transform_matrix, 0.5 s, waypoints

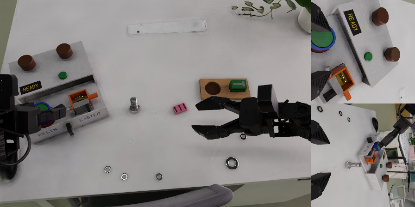R 446 -104 101, 27 84 -47, 95 -31 0, 59. L 520 319 85, 61 -7 -79, -14 -99 -1, 78. Camera 147 37 767, 47 -4 -88, -8 -100 0
right matrix: 0.147 0.951 0.272 0.446 0.449 -0.309 0.839 -0.104 0.881 -0.001 -0.472 0.101; gripper: 0.059
left matrix: 0.777 -0.137 0.614 0.520 -0.116 -0.990 -0.074 0.319 0.619 -0.014 -0.786 0.085; gripper: 0.078

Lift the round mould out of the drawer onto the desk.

right matrix: 0.146 0.951 0.271 0.446 0.449 -0.308 0.839 -0.104 0.881 -0.001 -0.472 0.101; gripper: 0.060
left matrix: 0.763 0.063 0.644 0.502 0.051 -0.998 0.037 0.349 0.645 0.004 -0.765 0.064; gripper: 0.080
